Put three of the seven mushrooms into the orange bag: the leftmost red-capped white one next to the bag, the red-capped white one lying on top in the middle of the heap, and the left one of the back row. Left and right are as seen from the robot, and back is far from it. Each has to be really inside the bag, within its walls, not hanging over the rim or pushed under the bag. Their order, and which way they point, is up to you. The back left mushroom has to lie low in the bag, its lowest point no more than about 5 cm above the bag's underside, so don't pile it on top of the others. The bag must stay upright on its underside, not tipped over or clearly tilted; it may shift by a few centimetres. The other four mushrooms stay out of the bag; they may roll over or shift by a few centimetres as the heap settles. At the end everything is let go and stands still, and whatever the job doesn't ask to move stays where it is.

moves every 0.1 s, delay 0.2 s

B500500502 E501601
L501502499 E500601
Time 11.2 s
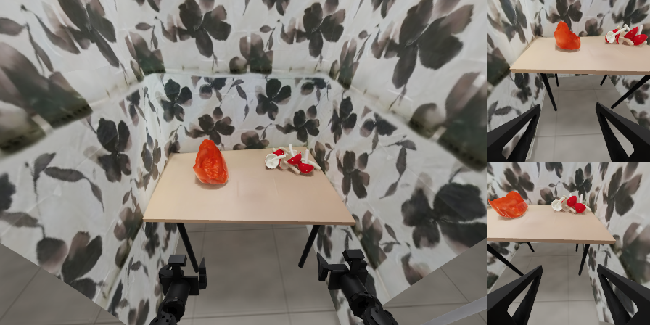C537 R575654325497534594600501502089e572646166 L457658323501536593600500499089e464645164 E500540

L501503499 E500561
L500502499 E500510
hold
R500499489494503504500 L510499500502507501500
R499497477488506509500 L519495501504513502500
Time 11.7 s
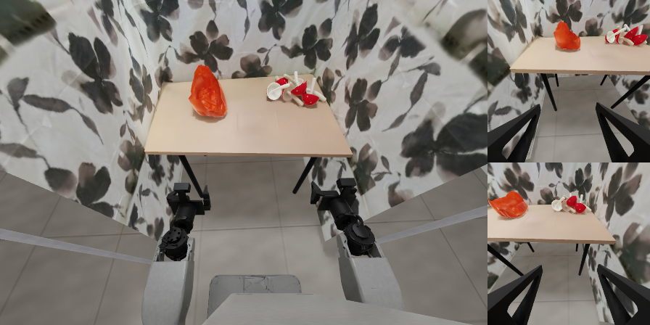C557 R570651325497534594600501502089e567643165 L452655322500536593600500500089e458642163 E500558

R498493471486507512500 L522493500505516504500
R497495470485507512500e481493488 L522493500504516504500
R498496471485508511500e486494491 L522493500504517505494
R498494472486507510500 L521493500505517505494
R498493471486507511500 L521493501505517505492
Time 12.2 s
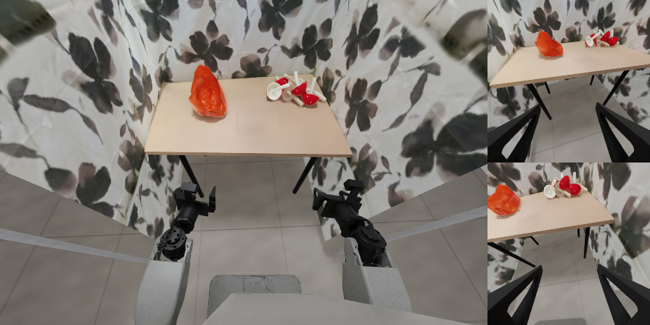C557 R570649314499553585598517490089e559641162 L462651322521531593597504477088e447641163 E500558

R497495471485508512500e532498492 L522493502504516505500
R497484474487505510500e571501496 L520492502504515505494
R501474473486504508500e582503503 L518492502504514504500
R501471473487504507500e575502508 L513495502503511503500
R497465470488504510500e538489500 L513496502502510503500
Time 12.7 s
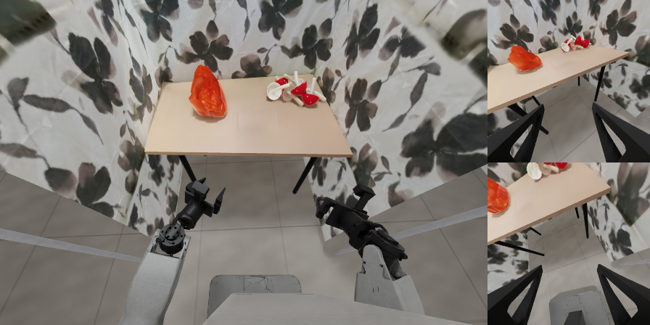C557 R569647302497570572592530475089e562639160 L473648322544527586586513452076e433640168 E500558

R496472476488502507500e520478499 L509497501501506502500
R496469476492503508500 L511494501502508503500
R499477487495502504500 L506492501501505502500
R500488494494502501500 L503493501500503501500
R498487494493501502500 L503492501501503501500
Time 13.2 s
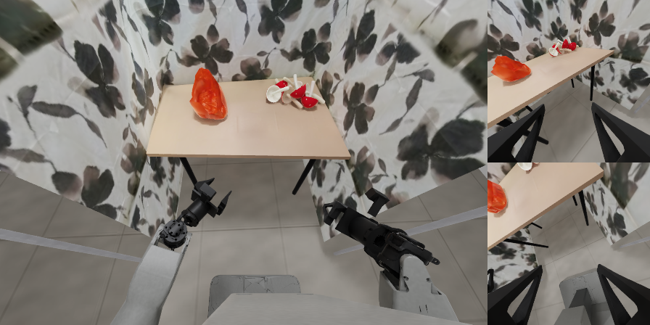C558 R571639290493578562587536465089e577637156 L482651319555526579578518440075e429638169 E500558

R500476495498501502500 L512490501502509503492
R500476497497501501500 L512491500501508503492
R499471500 L512487503503510504500
R499466500500500500500 L515487503503513505500
R500474500498500500500 L512490501501510504500
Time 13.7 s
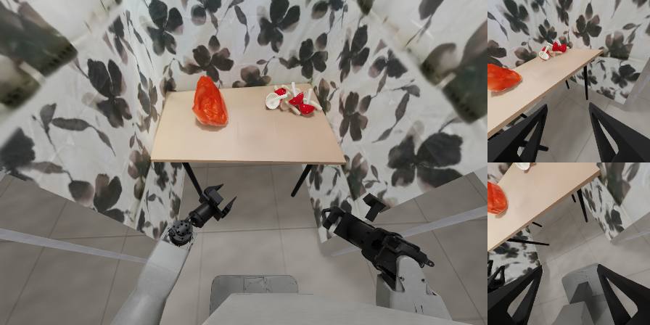C557 R571645294492581558586536463089e576636160 L486662324562526574571522433067e427639178 E500558

R500472500 L510486505503509504500
R500465500 L515486503503512505493
R499461500501500500500 L523488500502516506493
R499472500498500500500 L511486505502509504495
R500471500 L510485506503509504500
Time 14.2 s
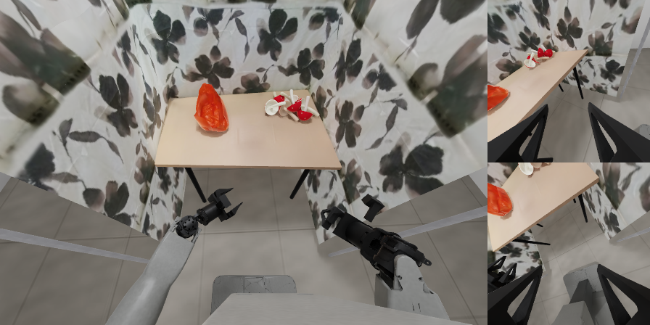C557 R570646292492581558585536462089e572636157 L494673322575530559552529419062e420640187 E500558

R500465500 L515487503503513505500
R500460500501500500500 L523488499502517506492
R499471500498500500500 L512485506502509504492
R499472500 L510485508502508504500
R500469500 L513487504502511505500
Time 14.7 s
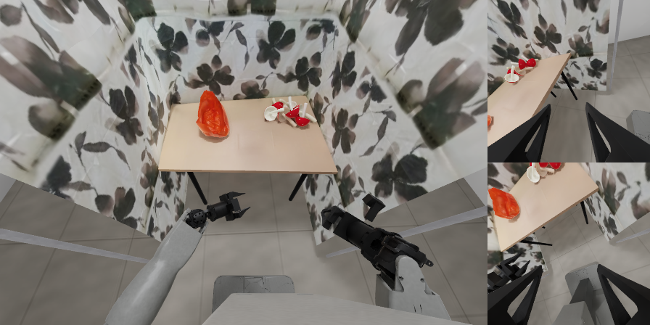C557 R574640293492581559585536462089e577632158 L507678322584534542530535411054e423637199 E500558

R500467500 L518490499501513506500
R500471500 L514485505502510504500
R500480500 L507487506502505502500
R500483500 L506489505501504502493
R499485500e500486500 L507492501500504502493e503487510
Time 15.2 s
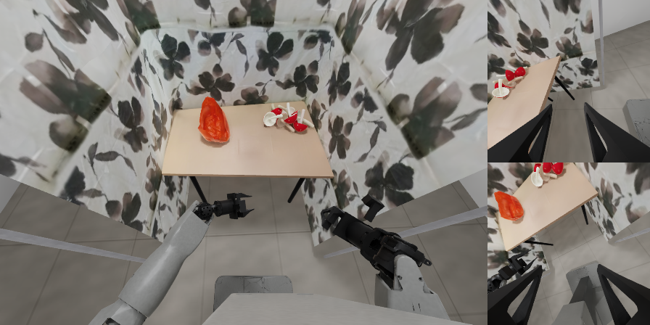C558 R575646290493581558585535461089e576636155 L513691321587540528511540409051e424643208 E500558

R499486500 L510495498500505502500
R499487500e500488500 L507495500501504502500e503489509
R500489500 L505494503501503501500
R500490500 L505495502501504501500
R500488500e500489500 L506494501501504502500e504490508
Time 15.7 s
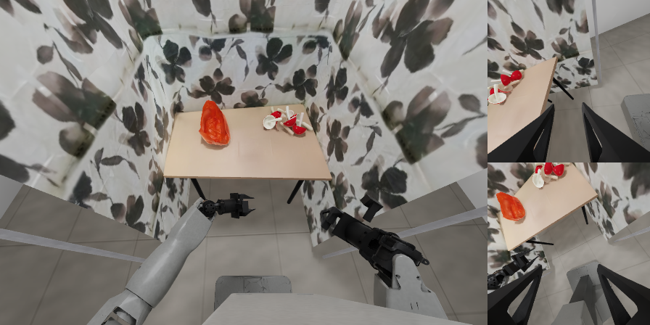C558 R570647289492582557585535461089e573636155 L511696321587543523504540409044e422643211 E500558

R500490500 L506495501501503501500
R499494500 L504496501
R499495501e500499500 L503496500e501499501
R500498500e500503500 L501497500e499502500
Re500504499 Le498504500
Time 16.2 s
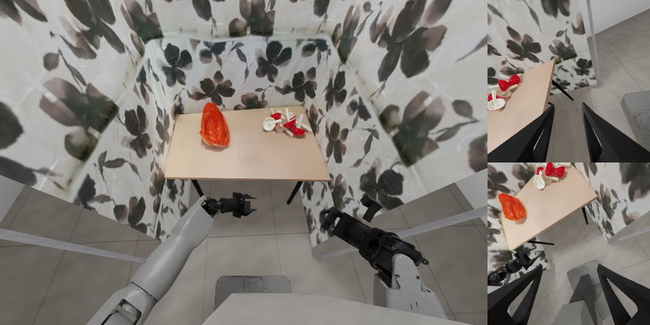C558 R573648296492582557585535462089e577637162 L516700327587544520500541409044e428644220 E500558

Re500504499 Le498504500
B505499500
B510498500
B515497500
B518496500
B519496500
B520495500
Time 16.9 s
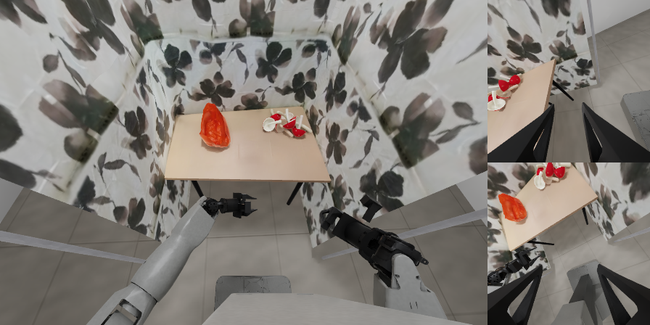C557 R569649293492582557585535461089e572637159 L512700325587544520500541409044e423645218 E500558

B520495500
B520495500
B520495500
B520495500
B520495500
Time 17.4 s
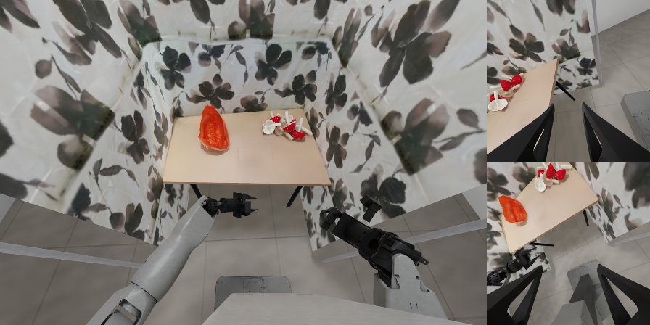C558 R576650291492582557585535462089e579638157 L519701322587544520500541409044e430646215 E500558

B520495500
B520495500
B520495500
B520495500
B520495500
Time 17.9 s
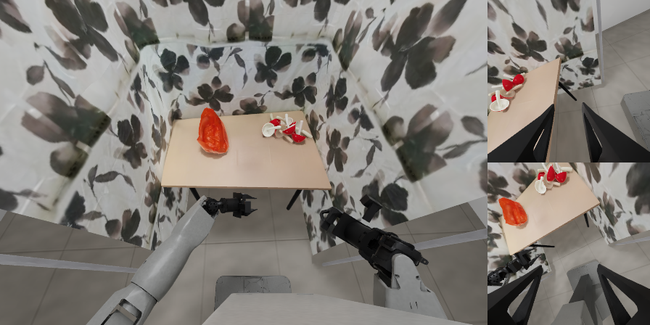C558 R572648290492582557585535461089e574636156 L515699322588544519499541409044e426643216 E500558

B519495500
B519495500
B519495500
B520495500
B520495500
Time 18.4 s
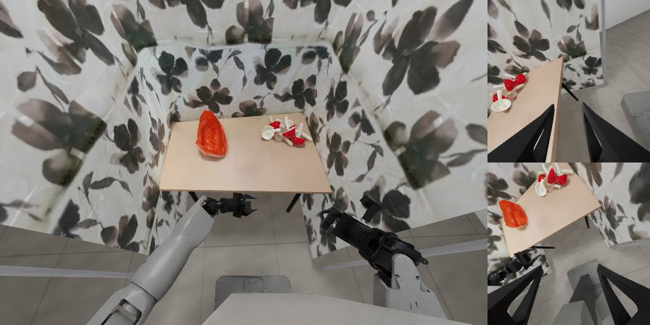C557 R570648293492582557585535462089e574636159 L513699324587544520500541409044e425644217 E500558

B520495500
B520495500
B520494500
B520494500
B520494500
